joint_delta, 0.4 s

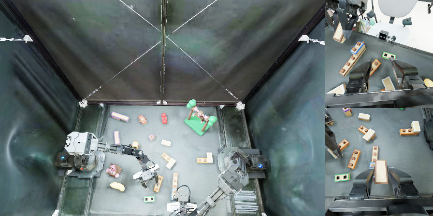R joints 42 32 -15 -29 104 135, -190 -108 115, 67 -4 -74, -3 -100 2, 31. L joints 1 12 29 -74 50 117, -152 48 101, -75 -35 -57, -42 91 0, 46. Camera -223 8 1241, 45 -1 -89, 1 -100 2

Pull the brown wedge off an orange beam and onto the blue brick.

R474576439488500533469 L500502499499500501501
